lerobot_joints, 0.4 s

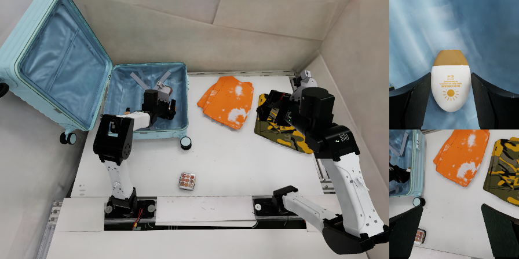R joints 17 54 78 -52 4 22, 254 -229 349, 86 19 -46, 5 -95 -30, 95. L joints -13 112 63 13 14 5, 478 168 50, 72 -40 -57, -44 -89 6, 61. Camera -169 32 941, 51 0 -86, -1 -100 -1
{"right_j1.pos": 16.8, "right_j2.pos": 53.9, "right_j3.pos": 78.2, "right_j4.pos": -51.8, "right_j5.pos": 4.0, "right_j6.pos": 22.2, "right_grip.pos": 100, "left_j1.pos": -12.5, "left_j2.pos": 111.7, "left_j3.pos": 62.6, "left_j4.pos": 13.3, "left_j5.pos": 13.9, "left_j6.pos": 5.2, "left_grip.pos": 64}

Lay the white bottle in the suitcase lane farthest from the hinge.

{"right_j1.pos": 16.8, "right_j2.pos": 53.9, "right_j3.pos": 78.2, "right_j4.pos": -51.8, "right_j5.pos": 4.0, "right_j6.pos": 22.2, "right_grip.pos": 100, "left_j1.pos": -14.1, "left_j2.pos": 116.7, "left_j3.pos": 62.1, "left_j4.pos": 24.4, "left_j5.pos": 17.2, "left_j6.pos": 5.6, "left_grip.pos": 48}
